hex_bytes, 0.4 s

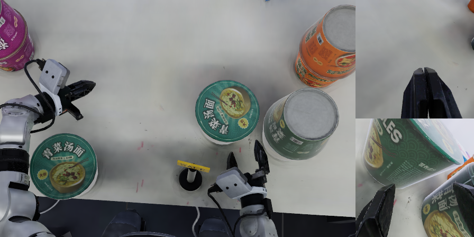R 143 922 181, -7 25 96, 71 -67 23, 62. L -191 898 324, 69 47 55, 71 -30 -64, 0. Camera 993, 0 96 27, 100 0 0

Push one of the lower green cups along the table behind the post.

8B280992B9A473E7693C283F859A0781D7FA85AFFF
